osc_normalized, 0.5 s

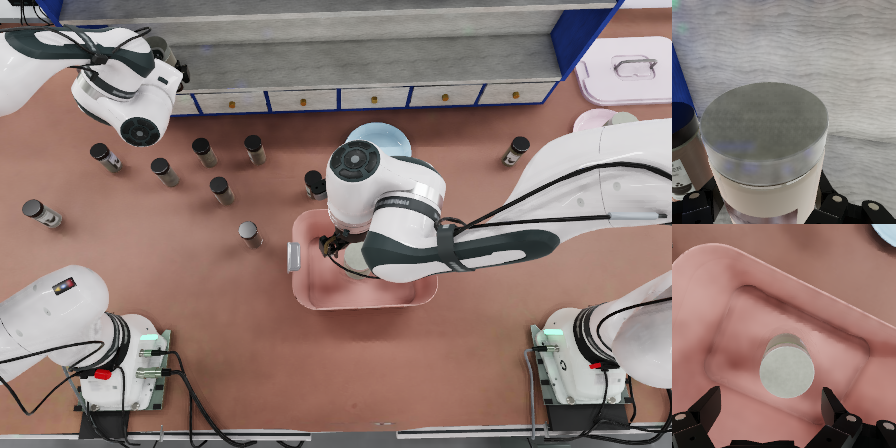R 187 -9 178, -2 -1 -100, 44 -90 0, 86. L 673 462 171, 87 16 -47, 19 -98 2, 71. Camera -88 27 1045, 35 0 -94, -1 -100 -1

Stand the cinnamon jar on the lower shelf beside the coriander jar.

[-0.008, -0.004, -0.081, -0.008, -0.001, -0.021, -0.94, 0.003, 0.000, -0.016, 0.000, 0.000, 0.000, 0.32]
